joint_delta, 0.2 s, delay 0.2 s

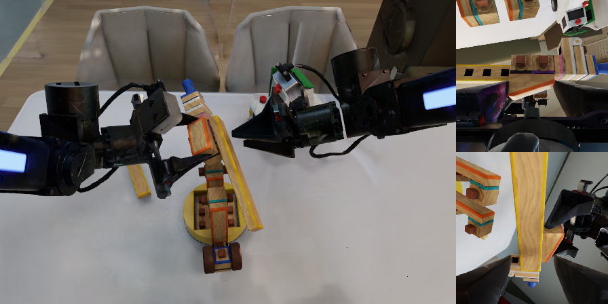R joints 9 100 54 -1 -59 20, 359 -40 306, 19 91 -37, -33 41 85, 50. L joints -14 101 46 24 56 44, 368 34 308, 30 -91 -30, 94 22 26, 63. Camera 5 27 702, 64 -7 -76, -11 -99 0

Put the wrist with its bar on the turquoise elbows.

R500500500500500500499 L500499503509511499460
